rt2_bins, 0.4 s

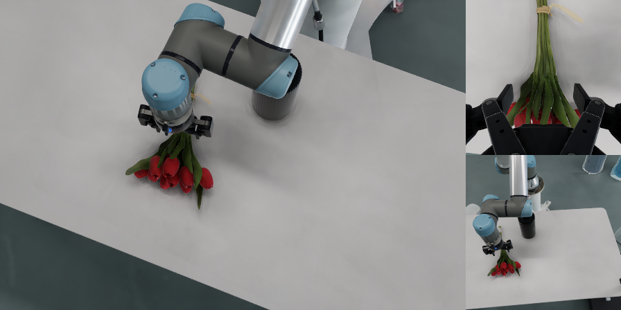R 606 148 75, 0 1 -100, -64 77 0, 79. Camera 744 501 1429, -14 -18 -97, -78 63 0

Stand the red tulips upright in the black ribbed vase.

0 128 128 117 128 128 128 27
